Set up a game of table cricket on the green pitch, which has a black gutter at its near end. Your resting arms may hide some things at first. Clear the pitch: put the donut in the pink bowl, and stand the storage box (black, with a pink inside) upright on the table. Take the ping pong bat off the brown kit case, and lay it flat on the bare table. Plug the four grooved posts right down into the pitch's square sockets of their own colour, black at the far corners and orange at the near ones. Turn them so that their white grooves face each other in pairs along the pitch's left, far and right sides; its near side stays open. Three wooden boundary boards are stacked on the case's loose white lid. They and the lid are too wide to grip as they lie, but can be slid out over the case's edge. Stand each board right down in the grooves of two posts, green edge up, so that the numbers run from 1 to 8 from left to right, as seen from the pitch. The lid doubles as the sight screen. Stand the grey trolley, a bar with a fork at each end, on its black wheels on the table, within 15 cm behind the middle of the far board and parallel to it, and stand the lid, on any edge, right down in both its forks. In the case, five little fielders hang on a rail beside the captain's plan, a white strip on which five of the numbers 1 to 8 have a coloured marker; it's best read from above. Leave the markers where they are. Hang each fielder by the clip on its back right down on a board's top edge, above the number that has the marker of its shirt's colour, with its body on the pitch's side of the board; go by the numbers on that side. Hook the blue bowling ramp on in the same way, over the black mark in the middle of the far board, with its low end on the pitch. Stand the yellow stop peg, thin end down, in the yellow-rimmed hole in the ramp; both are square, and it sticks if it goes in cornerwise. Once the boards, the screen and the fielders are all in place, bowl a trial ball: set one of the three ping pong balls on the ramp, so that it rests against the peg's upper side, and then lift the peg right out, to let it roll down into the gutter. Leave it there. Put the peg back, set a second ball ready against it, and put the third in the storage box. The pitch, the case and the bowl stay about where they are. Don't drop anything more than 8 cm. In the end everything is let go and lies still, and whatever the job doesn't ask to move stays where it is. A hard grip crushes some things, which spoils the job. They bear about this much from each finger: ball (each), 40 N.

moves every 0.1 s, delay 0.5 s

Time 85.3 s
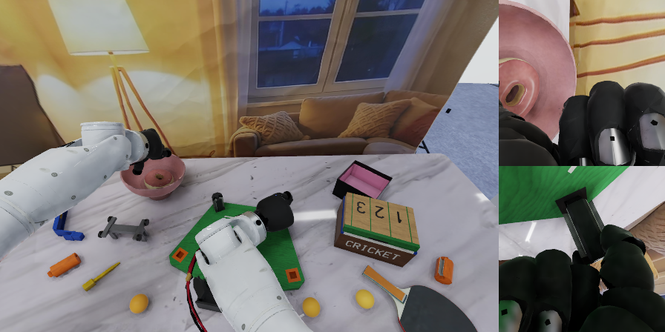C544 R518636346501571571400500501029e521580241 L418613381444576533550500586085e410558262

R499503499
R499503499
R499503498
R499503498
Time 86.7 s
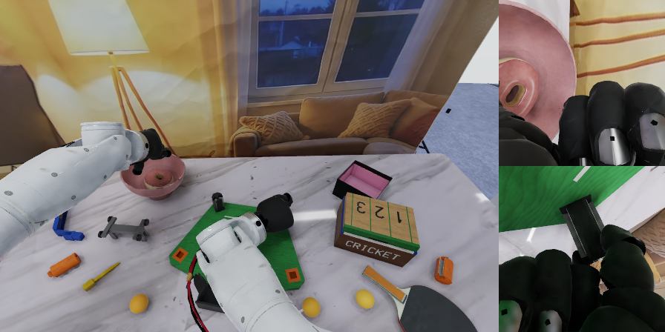C544 R518638346501572569400500502029e521579243 L418613381444576533550500586085e410558262

R500500500500500500517
R500498501
hold
hold
hold
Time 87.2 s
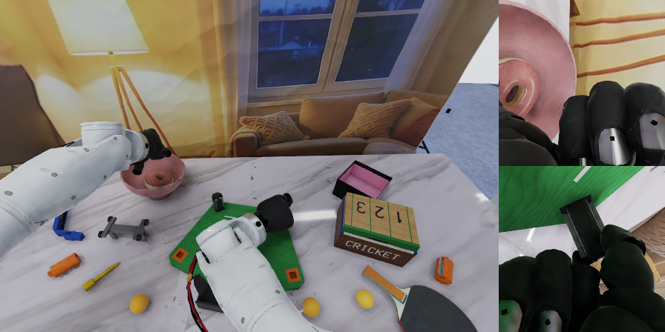C544 R518638346501572570400500501035e521579243 L418613381444576533550500586085e410558262

hold
hold
hold
hold
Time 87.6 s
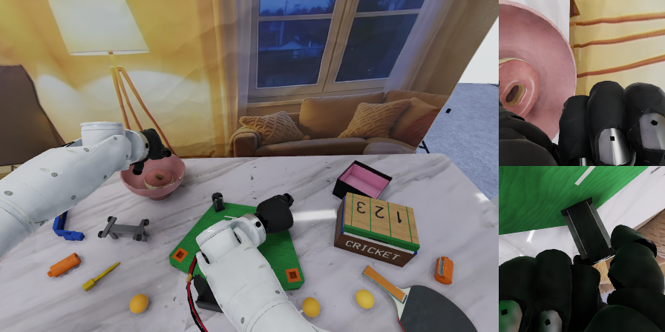C544 R518638346501572570400500501043e521579243 L418613381444576533550500586085e410559262

R504484504499497499500 L492490485500492498463
R507468508499494499500 L484481471501485495463
R518470507500490499500 L482481468501485494488
R525480505499487499500 L483486470501486494500
R523488502500490498500 L489490479501490496500
R522489493500491498500 L489494481501490496500
R526489486498490498500 L488495478501489495500
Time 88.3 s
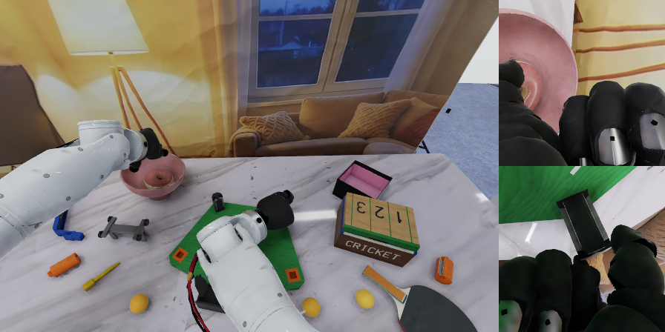C544 R519634347499573568400501498043e523582240 L416610377444578528543499590055e407560259

R532492482497492500500 L487495477500489496500
R531489481499492499500 L487497477500489496500
R527489478499492499500 L487500477501488495500
R527490478499493499500e532505471 L486502477501488496500
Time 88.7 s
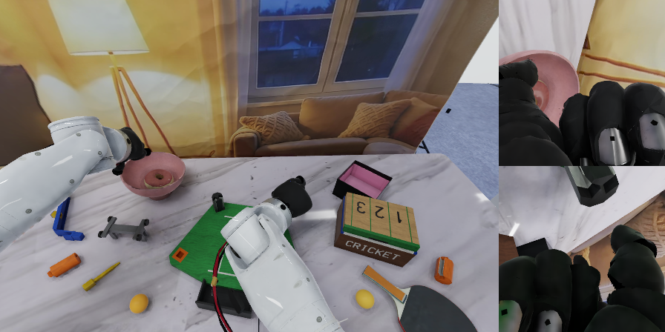C544 R528624349489574567402504480043e539592231 L409604366446582517523495597048e400563251

R515494487500496499500e509503479 L485504474500487495500
R506500494 L483507470500485494500
R499502497 L487506478501490497500
L489509479500490497500
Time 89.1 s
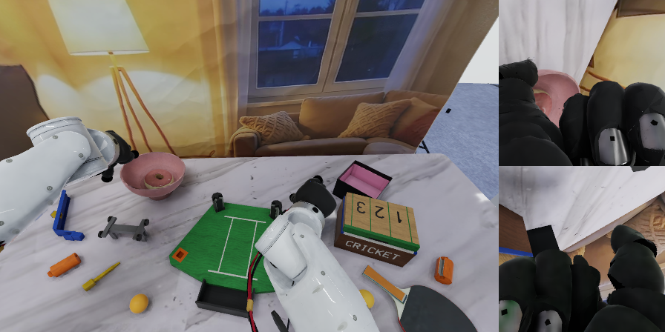C544 R540621341482576562405503469043e552596221 L403603356449586509505493600048e396565245

Re483501493 L486512474500487495500
Re478502491 L487511478500489496500
R500504498 L487514478500489496500
L486518475501488495500
